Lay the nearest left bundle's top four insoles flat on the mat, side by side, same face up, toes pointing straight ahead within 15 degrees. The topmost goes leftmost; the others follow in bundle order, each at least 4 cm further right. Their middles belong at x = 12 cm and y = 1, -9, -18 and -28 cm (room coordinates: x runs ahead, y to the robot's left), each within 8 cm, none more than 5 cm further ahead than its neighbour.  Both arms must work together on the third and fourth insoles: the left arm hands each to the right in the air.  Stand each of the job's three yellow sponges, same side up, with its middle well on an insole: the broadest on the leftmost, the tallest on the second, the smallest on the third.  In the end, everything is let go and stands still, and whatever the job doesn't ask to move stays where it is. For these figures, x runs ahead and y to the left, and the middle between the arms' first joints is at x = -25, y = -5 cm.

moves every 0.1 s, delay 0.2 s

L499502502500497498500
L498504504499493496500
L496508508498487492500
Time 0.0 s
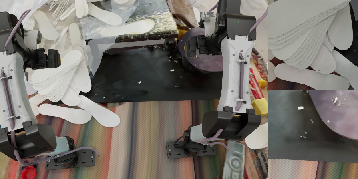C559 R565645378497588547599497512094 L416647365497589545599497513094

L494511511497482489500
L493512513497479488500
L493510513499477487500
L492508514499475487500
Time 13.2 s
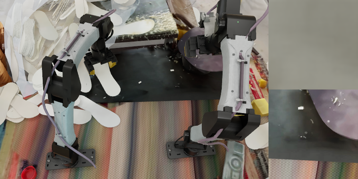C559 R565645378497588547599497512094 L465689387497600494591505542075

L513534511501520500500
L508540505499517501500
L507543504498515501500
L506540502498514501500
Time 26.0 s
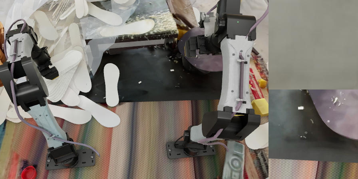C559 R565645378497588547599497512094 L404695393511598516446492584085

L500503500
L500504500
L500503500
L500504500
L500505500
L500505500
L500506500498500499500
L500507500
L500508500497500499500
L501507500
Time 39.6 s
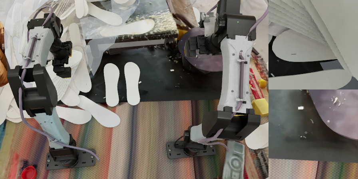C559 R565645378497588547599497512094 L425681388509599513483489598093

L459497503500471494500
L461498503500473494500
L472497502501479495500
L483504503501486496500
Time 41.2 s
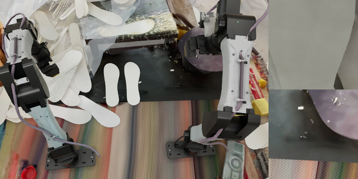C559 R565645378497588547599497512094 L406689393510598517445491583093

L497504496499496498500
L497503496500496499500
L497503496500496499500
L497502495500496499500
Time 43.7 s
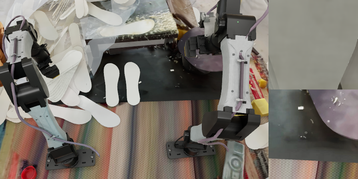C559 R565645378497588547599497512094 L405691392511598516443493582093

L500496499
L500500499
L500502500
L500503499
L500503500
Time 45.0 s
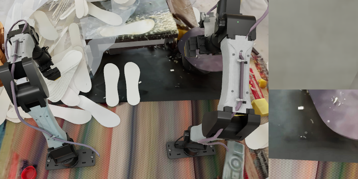C559 R565645378497588547599497512094 L405695393510598516442493581093

hold
hold
hold
hold
hold
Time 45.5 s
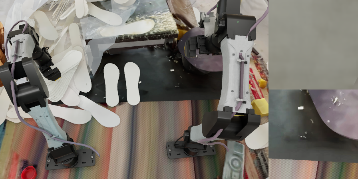C559 R565645378497588547599497512094 L405696393511598516442493581093

L499499500500500500495
L499500500500500500495
L500500500500500500492
L500501500500500500495
L500502500
L500502500
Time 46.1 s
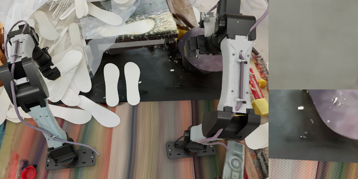C559 R565645378497588547599497512094 L405696393511598516442493581085

L500502500
L500502500499500499500
L500502500
L500503500
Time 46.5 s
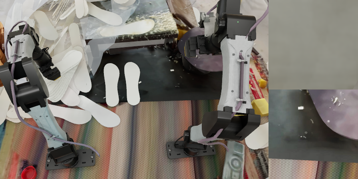C559 R565645378497588547599497512094 L405696393511598516442493581085

L501504500
L501504500
L501505500498500500500
L501506500
L500506500
L501507500497501499500
L501508500497501499500
L500509500497501499500
L501508500497501499500
L501508500497501499500
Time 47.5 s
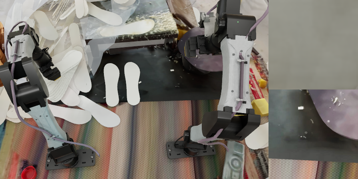C559 R565645378497588547599497512094 L405697393511598516441494581085

L501508500497501499500
L501508500497501499500
L500508500
L500508500497501499500
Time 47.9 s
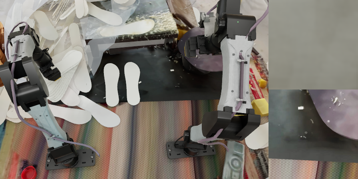C559 R565645378497588547599497512094 L405698393512598515441495581085

L501507500497501499500
L500500500500500500500
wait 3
R500500500500500500495 L501501498499500500495
R500500500500500500495 L502501497499500500495
R500500500500500500493 L502501498500500500492
R500500500500500500495 L501501498500500500492
L501501499500500501492
L500501499500500501492
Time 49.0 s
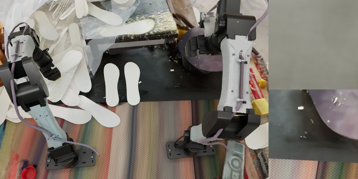C559 R565645378497588547599497512085 L405698392513598515441495581077

R493503500499496500500 L500492500502500502492
R486506500499492500500 L500484500504500503492
R474511500498485499500 L503469500508502504495
R466516499498481499500 L507456500512503506506
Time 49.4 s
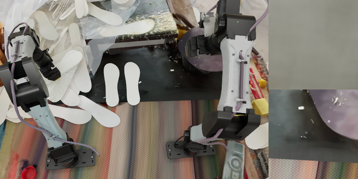C559 R564646378496588547599497514085 L406698392512598515441495580075

R472513499498484500500 L507460501511503506500
R471513498499483500500 L519471500507508505500
R467513498499480501500 L533484499502512504500
R471513497499482501500 L533492498499512503500
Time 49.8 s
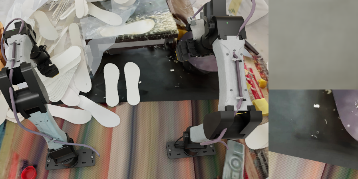C559 R555649379490589544595496530085 L407686392509596526442484580075

R470512498500482501500 L535492496499513503500
R467514498500480501500 L537493495499515503500
R471513497500482501500 L531493495499513503500
R470514497500481502500 L534493495499515503500
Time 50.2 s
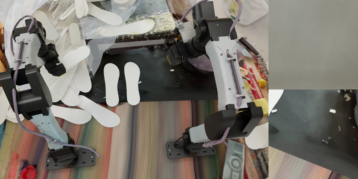C559 R545653379481589541588496548085 L419686392512597523452485586075

R466516498500480502500 L536494494498515504500
R470514497500482502500 L532494495499514504500
R469516496500481502500 L534493495499515503500
R466518497500480502500 L535493494499515503500
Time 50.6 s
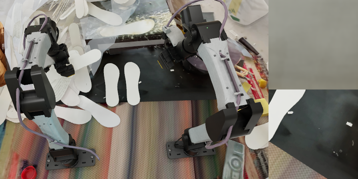C559 R535656379473588539578496563085 L431686391514597519464487593075

R470516497500482502500 L530493495500514503500
R469517497500481502500 L533492497500515503500
R466518497501480502500 L536492497500516502500
R470517496500482502500 L531491499501514502500
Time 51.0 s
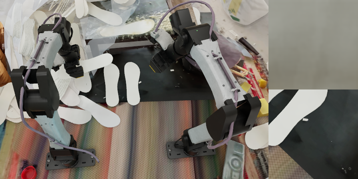C559 R527660380466587536566495575085 L441686388516598514476490597075

R469518495501482502500 L533491502502515501500
R466518496502480503500 L536492502501515501500
R471516494501482502500 L532493502501514501500
R471518494501482502500 L534496502500514501500
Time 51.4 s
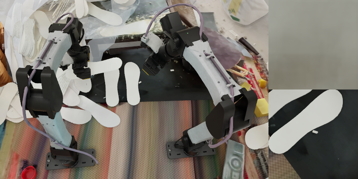C559 R516663381457584533551492586085 L452685386517598511490491599075

R471517495503483503500 L532497502499514501500
R471517494502483503500 L533497503500514500500
R481515493500487501500 L523497503501511500500
R484513494500489501500 L519497502501509500500
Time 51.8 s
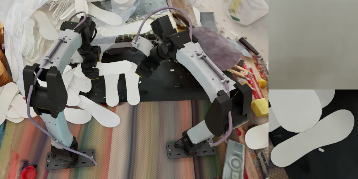C559 R507667381450582530537489592085 L462685386518598507502492600075

R484511495501490502500 L519497503500509500500
R484512495500490502500 L520497503500509500500
R486513494499491501500 L519498503500509500500
R487512495499492501500 L516497502501508500500
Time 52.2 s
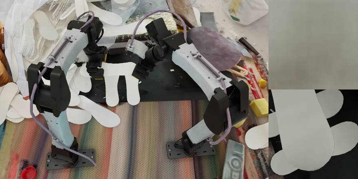C559 R503669381447580528529486595085 L467684385519598506508493599075

R488510495499492501500 L515497502501507499500
R489510495499492501500 L515497502501507499500
R489510495500493501500 L515497502501507499500
R489510495500493501500 L514497502500507500500
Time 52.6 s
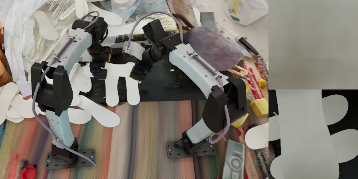C559 R500670381445579526524485596085 L470684385519598505512493599075

R492509494498495501500 L511497503500506500500
R495509495498496501500 L509497503501505500500
R496508495498497501500 L507498503501505500500
R497508495497497500500 L507498502501504500500
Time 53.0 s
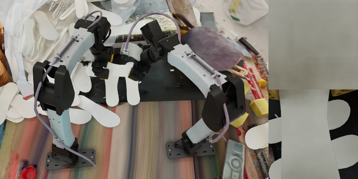C559 R498671381444578526521483596085 L472684385519598504514493599075

R497507495498497500500 L506498502501504500500
R496506496498497500500 L506498502501504500500
R497506496498497500500 L506498501500504500500
R497506496498497500500 L506498501500504500500
R497506496498497501500 L506498502501504500500
R497506495497498501500 L506498502501504500500
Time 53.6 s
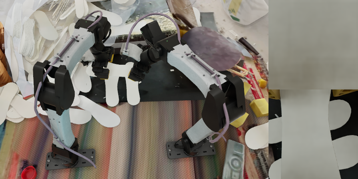C559 R498671381444579525520483596085 L472684385519598504514493599075

R497506495497498501500 L506498502501504500500
R497506496498498500500 L506498501500504500500
R497506496498498500500 L506498501500504500500
R497506496498498500500 L506498502501504500500
R497506496498498500500 L506498503501504500500
R497506496498498500500 L506498502501504500500
R497506496498498500500 L506498502501504500500
R498506496498498500500 L506498502501504500500
R498505497 L506498501500504500500
R499503498 L506498501500504500500
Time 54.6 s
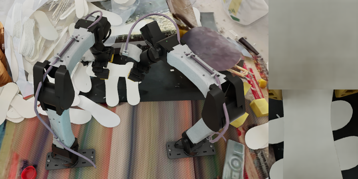C559 R498672381443579524519484597085 L472684385519598504514493599075

L505498502501503500500
L504498502501503500500
L504498502
L504498501
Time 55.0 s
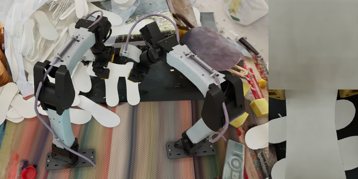C559 R498672380443579523519485597085 L472684385520598504516493599075

L504498501
L504498501
L504498501
L504499501
L503498502
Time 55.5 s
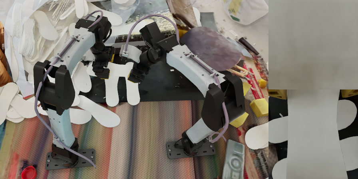C559 R498673380443579523518485597085 L473684385520598504516493598075

L502499501
hold
hold
hold
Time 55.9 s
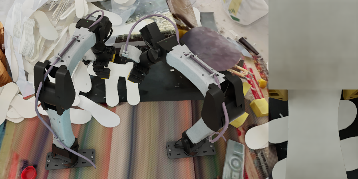C559 R497673380443579523518485597085 L473684385520598505517492598075

R495506502
R491512504499499500500
R492513502
R494512501
R494508501
R493507502
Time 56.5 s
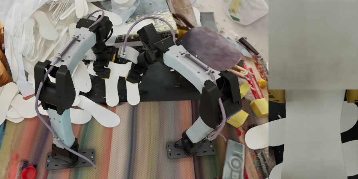C559 R495677381443579521517486598085 L473684385520598504518492598075

R495508501
R496507501
R497507501
R496507502499501500500
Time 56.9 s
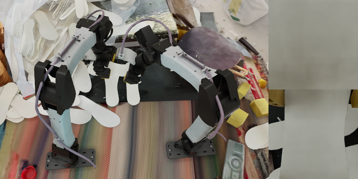C559 R493679382442579521515485598085 L474684385520598504518492598075

R497507502
R498505501
R499502500
hold
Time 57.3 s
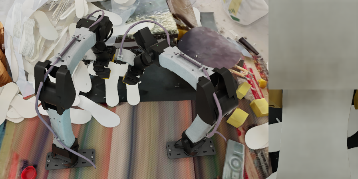C559 R492681383442579521515485598085 L474684385520598504518492598075

hold
R500500500499502500495
R500500501499502500495
R500500501499501500490
R500500501500501499490
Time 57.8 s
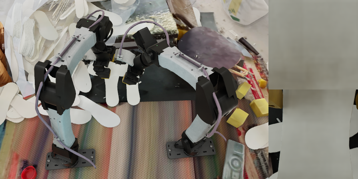C559 R491681382442579520515486598081 L474684385520598504518492598075

R500500501500501500490
R501499501500501500490
R500499500500501500490
R500499500500501500490
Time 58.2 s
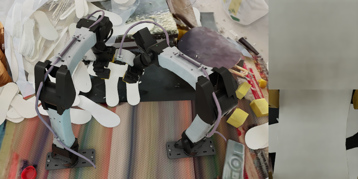C559 R491681382442579520516486598068 L473684385520598503518493598075

R500499500500501500490
R501499500500501500495
R501499500500501500495
R501499500500501500495
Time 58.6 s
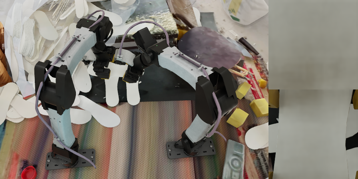C559 R491681382442579520516486598066 L473684385520598503519493598075

R501499500500501500505
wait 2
L500500501500500500517
L500500501500500500517
L500500501500500500511
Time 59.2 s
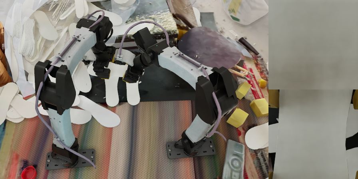C559 R491681382442579520516487598066 L473684385520598503519493598081

R500498501
R500498501
R500498501
R500498501 L498490499503499499500
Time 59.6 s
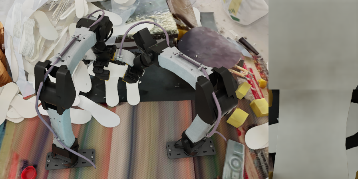C559 R491682382442579520517487598066 L474684385520598504519493598091

R500498501 L496478497506499498500
R504505502 L482475497506494498500
R508512502501501499500 L468473496507489498500
R512517501 L460475495506486498500
R515514500500506499500 L455486493502484499500
R517510502500511499500 L455497492498484499500
R519507503500515499500 L454503492496484500500
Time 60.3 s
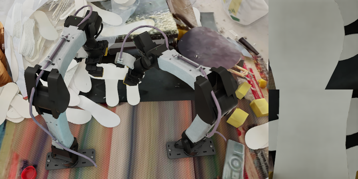C559 R493687381443580520517488598066 L463676386521597513507485599091

R519505504500518499500 L454503491496484500500
R519505504499519499500 L456501490497484499500
R519505503499519499500 L456501489497483499500
R518504503499520500500 L456500488497483499500
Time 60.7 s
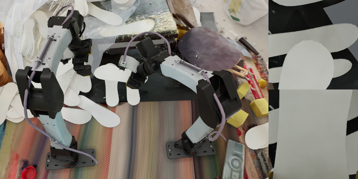C559 R497691381448581527531488594066 L448678388518597514489488599091

R517504503500520500500 L456500488497483499500
R517505502500520500500 L457500489497483499500
R517505502500520500500 L457501489497483499500
R516505501500519501500 L458502490497484499500
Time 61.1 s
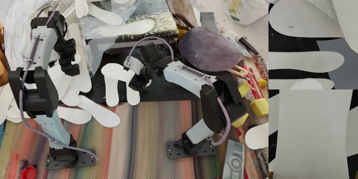C559 R502694381454581536548489587066 L433678389516597516471489595091

R515504502501519501500 L457503492497483499500
R516505502501519502500 L457506494496483499500
R516505501501520502500 L457508496497483499500
R517505501501520502500 L458509497497484499500
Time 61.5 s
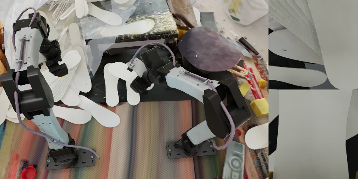C559 R506696380460581543562490578066 L418679388513598517454491589091

R516505501502520503500 L467519498497487499500
R516505502503520503500 L476530501498491500500
R517505502503519503500 L483538501498493500500
R519506502503521504500 L492532492495495498500
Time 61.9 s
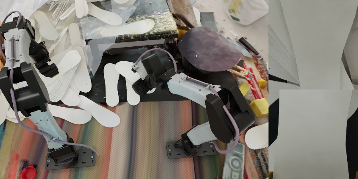C559 R510699379466579551575491565066 L406683390511597520443490581091

R521507501504524505500 L497521489494496498500
R523510501505526506500 L499510491496497499500
R524512503505527507500 L499507492497498499500
R525521507505528506500 L499507492497498499500
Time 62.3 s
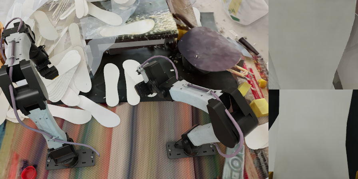C559 R515703378473576560587493548066 L405690390511598518440492580091

R523526510505527505500 L499507492497498499500
R519524508503521502500 L499507492497498499500
R518526506500516499500 L499507492497498499500
R513521508501513499500 L499507492497498499500
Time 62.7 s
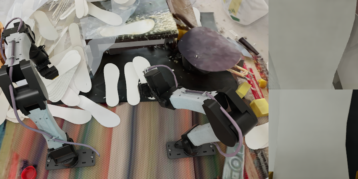C559 R520710380482570569597498526066 L405690390511598518440492580091

R511521508501511498500 L499506493497499499500
R512520506501510497500 L500504495
R511516505501508497500 L500502497
R510513504500507497500 L501502497
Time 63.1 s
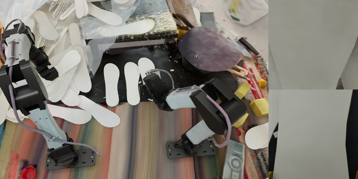C559 R522715382488568572599499516066 L404691389512598517439494579091

R509512503500506498500 L501502497
R508511504501506498500 L500502497
R508512504501506498500 L501502497
R509512503500505497500 L501502497
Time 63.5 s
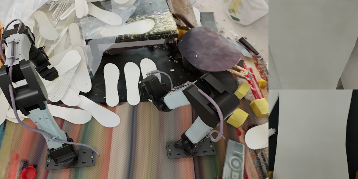C559 R522718383491567573599500512066 L404691389512598516439494579091

R509509501500504497500 L501502497
R508506501500504497500 L500502497
R507504501500503497500 L500502497
R507504501500503497500 L500502498
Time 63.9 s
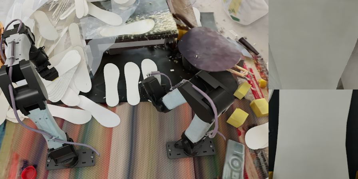C559 R523720384493567574599499510066 L404691389512598516439494579091

R506503501500503498500 L501501498
R506504501500502498500 L501501498
R506504501500502498500 L500501498
R506504501500502497500 L500501498
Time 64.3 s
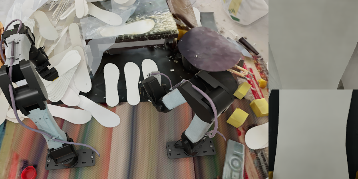C559 R523720384493567574600499509066 L404691389512598516439494579091

R506504500499502497500 L501501498
R506504501499502497500 L500501498
R506504501499502497500 L500501498
R506504501499502497500 L501501498
R506504501499502497500 L500501498
R506504501500502497500 L500501498
R505504501500502497500 L501501498
R505503501 L501501498
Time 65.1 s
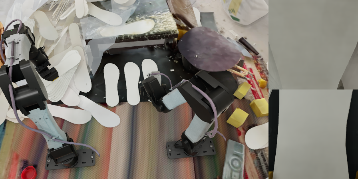C559 R523721384494567574600499509066 L404691389512598516439494579091

R504501501 L501501498
R504501501 L500501498
R504501502 L500501498
R504501501 L501501498
R504501501 L501501498
R504501501 L500501498
R504501501
R504501501
R503501501
R502502501
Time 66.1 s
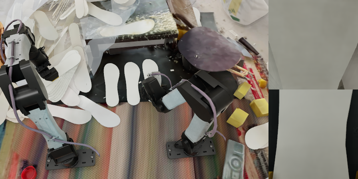C559 R524721384495567574600498508066 L404691389512598516439494579091

R502501501
R501501501
hold
L500504500
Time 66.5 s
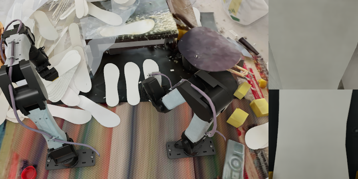C559 R524721384496567574600497508066 L404691389512598516439494579091

L500507500
L500508500
L499508502
L499508503
L499508502
